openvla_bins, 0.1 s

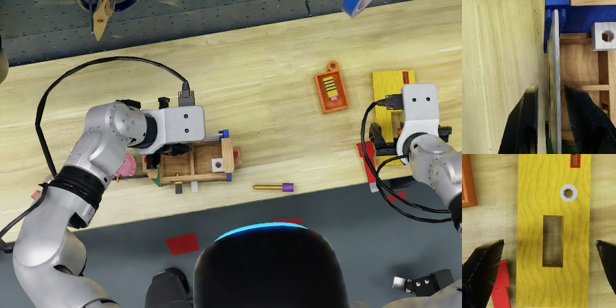R 272 -44 1014, -2 -35 94, 100 -5 1, 78. L -68 -23 967, 52 9 85, 7 99 -14, 22. Camera 1029, 0 -17 -99

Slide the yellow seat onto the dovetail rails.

128 128 128 128 128 128 245 128 128 128 128 128 128 70
